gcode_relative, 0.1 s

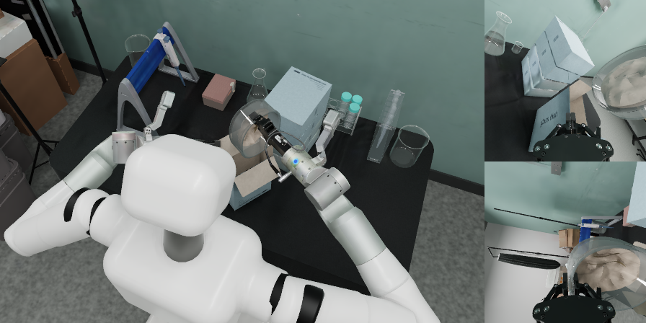R 388 23 405, 49 87 -5, 19 -16 -97, 9. L 393 140 225, 63 -72 -29, -37 -61 70, 1. Camera -250 -233 1255, 50 23 -83, 42 -91 0

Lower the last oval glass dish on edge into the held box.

T1 G91 G1 X-2.0 Y1.8 Z-0.9 A1.6 B1.2 C-0.7 S0.0
T2 G91 G1 X0.0 Y0.0 Z0.0 A0.0 B0.0 C0.0 S0.0
